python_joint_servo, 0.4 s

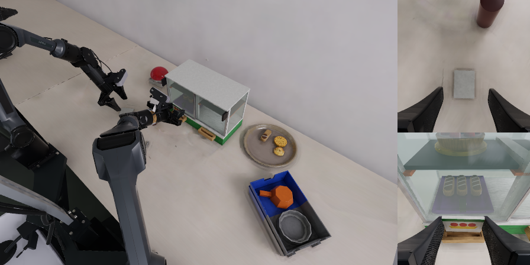R joints 47 140 -94 90 -47 -58, 457 62 78, 90 0 -43, 0 -100 0, 53. L joints 8 109 -55 -34 41 94, 346 281 60, 19 -33 -92, -86 -51 0, 65. Camera 44 -403 698, 48 40 -78, 65 -76 0
right.servo_j([0.822, 2.448, -1.649, 1.565, -0.828, -1.012])
right.gripper.move(0.053)
left.servo_j([0.145, 1.904, -0.965, -0.598, 0.711, 1.647])
left.gripper.move(0.065)

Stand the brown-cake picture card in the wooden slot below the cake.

right.servo_j([0.820, 2.428, -1.604, 1.539, -0.799, -1.001])
right.gripper.move(0.048)
left.servo_j([0.146, 1.905, -0.968, -0.595, 0.709, 1.647])
